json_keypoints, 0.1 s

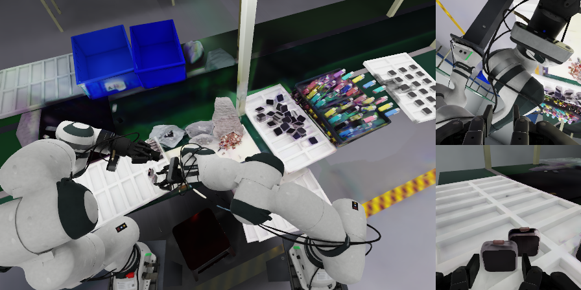R 374 322 37, 8 92 -39, 100 -9 -1, 58. L 354 253 317, -12 -89 -44, 91 7 -40, 30. Camera -104 3 1147, 52 0 -86, -4 -100 -2
{"right": {"points": [364.0, 211.7, 83.7, 335.2, 325.6, 37.8, 412.9, 318.3, 37.1]}, "left": {"points": [368.5, 359.3, 369.8, 376.8, 254.6, 306.5, 330.8, 250.9, 326.6]}}

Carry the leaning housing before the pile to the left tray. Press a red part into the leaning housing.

{"right": {"points": [358.1, 172.4, 108.9, 329.2, 286.3, 63.0, 407.0, 279.1, 62.5]}, "left": {"points": [382.1, 340.7, 365.9, 383.4, 239.4, 296.8, 337.4, 237.2, 317.5]}}
